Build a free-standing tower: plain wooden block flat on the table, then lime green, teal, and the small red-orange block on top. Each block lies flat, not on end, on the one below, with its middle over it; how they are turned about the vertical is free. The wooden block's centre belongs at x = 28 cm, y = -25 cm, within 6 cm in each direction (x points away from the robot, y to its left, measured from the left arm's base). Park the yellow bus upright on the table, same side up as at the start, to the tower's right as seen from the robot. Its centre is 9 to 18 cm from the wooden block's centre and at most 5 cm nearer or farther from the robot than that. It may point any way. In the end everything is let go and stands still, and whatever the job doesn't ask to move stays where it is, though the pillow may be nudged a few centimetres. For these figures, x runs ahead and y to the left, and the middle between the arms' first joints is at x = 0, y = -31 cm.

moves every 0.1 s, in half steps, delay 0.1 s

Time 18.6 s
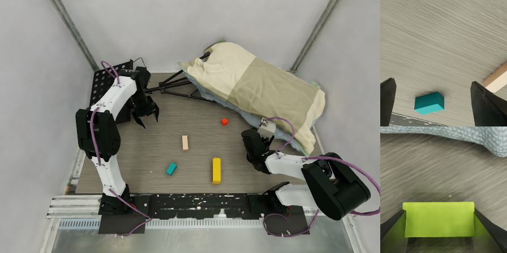C561 R570710345540550577588502453050 L445690357499600494587504549062

R497472497
R493442498
R455418499499484499490
R416400506501470501490
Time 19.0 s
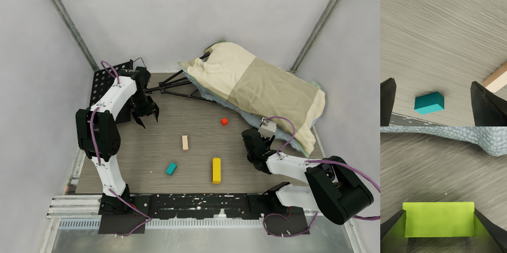C561 R570709344540551576588500453050 L445690357499600494587504549062

R398426501499464499490
R404458493493468496490
R412478493492470494490
R439486495494480494490
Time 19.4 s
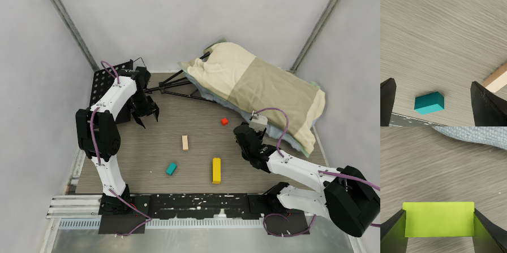C561 R554696345524549584596503471050 L445690357499600494587504549062

R434480500499480499490
R425478503500478500490
R405474505501474501490
R423476507501478501490
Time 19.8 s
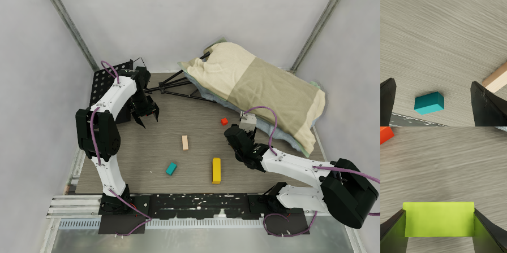C561 R546696344517551584598501480050 L445690357499600494587504549062

R423478507503478503490
R416476508504476504490
R397474511504472504490
R411472511506476506490
